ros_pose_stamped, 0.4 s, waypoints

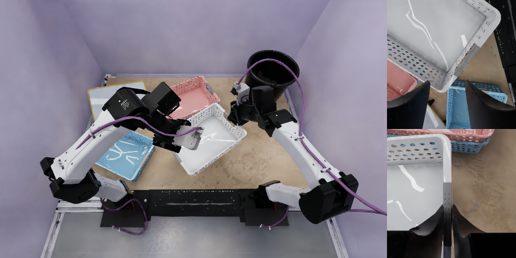R 312 -154 204, 59 52 -62, 58 -81 -12, 11. L 160 72 291, -1 -47 -88, -91 38 -19, 51. Camera -110 10 857, 48 -1 -87, 0 -100 0
right_pose: {position: {x: 0.3118, y: -0.1545, z: 0.2035}, orientation: {x: -0.865, y: -0.252, z: -0.392, w: 0.184}}
right_gripper: {position: 0.0114}
left_pose: {position: {x: 0.1604, y: 0.0719, z: 0.2913}, orientation: {x: 0.521, y: -0.818, z: 0.202, w: 0.136}}
left_gripper: {position: 0.0507}

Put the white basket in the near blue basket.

right_pose: {position: {x: 0.3301, y: -0.1096, z: 0.2115}, orientation: {x: -0.826, y: -0.348, z: -0.381, w: 0.229}}
right_gripper: {position: 0.0000}
left_pose: {position: {x: 0.1089, y: 0.0781, z: 0.2836}, orientation: {x: 0.457, y: -0.854, z: 0.176, w: 0.172}}
left_gripper: {position: 0.0516}
